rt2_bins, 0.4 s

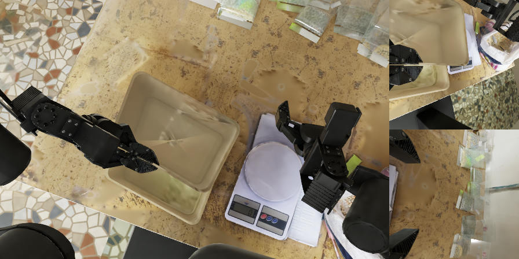R 471 -92 137, 80 16 -58, 18 -98 -3, 108. L 203 194 203, -1 -67 -74, -98 14 -12, 4. Camera 149 78 845, 23 9 -97, 36 -93 0

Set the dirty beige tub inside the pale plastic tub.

0 128 128 128 128 128 128 0 104 129 128 128 128 131 255
